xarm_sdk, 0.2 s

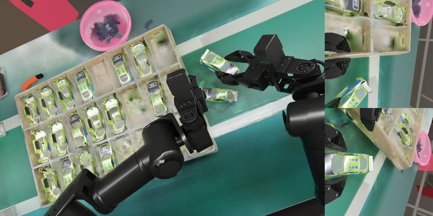R 444 -271 98, 57 43 -70, 60 -80 0, 51. L 443 -148 100, 69 -15 -71, -4 -98 17, 8. Camera 286 -90 727, 14 8 -99, -32 -94 -12
right.set_servo_cartesian([443.6, -271.5, 98.4, -179.6, -45.9, 36.7])
right.set_gripper_position(468)
left.set_servo_cartesian([442.8, -147.8, 99.7, 166.3, -43.3, 7.3])
left.set_gripper_position(72)

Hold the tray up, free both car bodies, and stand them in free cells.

right.set_servo_cartesian([440.2, -277.5, 103.4, -179.6, -45.9, 31.2])
right.set_gripper_position(319)
left.set_servo_cartesian([443.9, -149.3, 64.3, 171.2, -43.6, 4.0])
left.set_gripper_position(0)
